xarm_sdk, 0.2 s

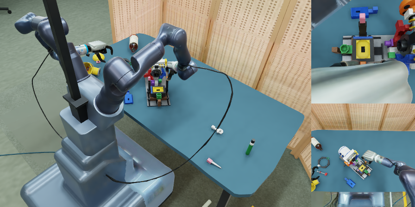R 438 -37 137, -37 32 -87, 66 75 0, 12, tips -9 95 112, -27 107 145, -30 77 98, -43 78 81, -58 81 72. L 338 375 126, 37 -44 -82, 93 13 35, 62, tips -1 82 130, 14 130 150, 17 78 90, 32 83 76, 51 85 69. Camera -399 -758 994, 52 50 -69, 70 -71 1
right.set_servo_cartesian([437.9, -36.6, 137.0, -179.7, -29.5, 138.4])
right.set_gripper_position(104)
right.move_thumb(-8.8, 94.8, 112.3)
right.move_index(-26.8, 107.1, 144.5)
right.move_middle(-29.7, 76.6, 97.7)
right.move_ring(-42.8, 78.3, 81.2)
right.move_little(-58.4, 81.0, 72.2)
left.set_servo_cartesian([338.0, 374.6, 126.2, 157.1, 27.4, 87.1])
left.set_gripper_position(553)
left.move_thumb(-1.4, 81.8, 130.2)
left.move_index(14.0, 130.3, 150.1)
left.move_middle(16.8, 78.2, 90.4)
left.move_ring(31.8, 83.3, 75.8)
left.move_little(50.5, 85.5, 68.5)

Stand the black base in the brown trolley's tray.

right.set_servo_cartesian([437.0, -37.1, 134.2, -179.5, -29.5, 138.3])
right.set_gripper_position(0)
right.move_thumb(-8.9, 94.7, 112.4)
right.move_index(-26.8, 107.0, 144.5)
right.move_ring(-42.9, 78.2, 81.4)
left.set_servo_cartesian([338.1, 374.7, 126.2, 157.0, 27.3, 87.0])
left.set_gripper_position(536)
left.move_thumb(-1.4, 81.5, 130.5)
left.move_index(13.9, 131.2, 150.1)
